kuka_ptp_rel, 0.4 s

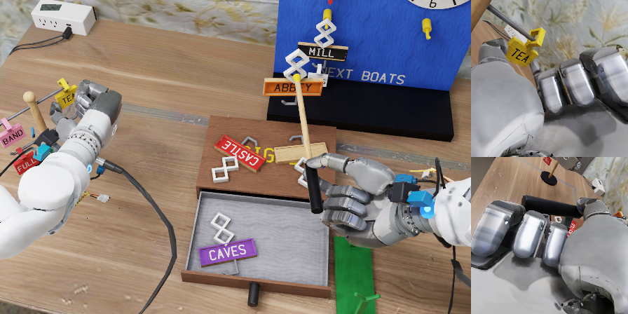R joints -19 -65 -45 -119 148 -32 -48, 505 -30 253, 29 96 4, 8 -7 99, 13, tips -39 -149 231, -39 -171 232, -15 -140 134, 6 -140 130, 26 -146 123. L joints 40 64 40 -106 128 -6 -28, 636 413 165, 57 82 -3, 82 -57 0, 39, tips -44 147 226, -44 199 227, -16 156 126, 5 157 121, 24 162 112. Camera 36 -18 883, 59 12 -80, 20 -98 0

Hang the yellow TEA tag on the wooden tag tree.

R: GRIP(0.0)
L: PTP_REL {A1 1.33, A2 0.69, A3 0.02, A4 0.07, A5 0.18, A6 1.57, A7 -0.01}
L: GRIP(26.0)
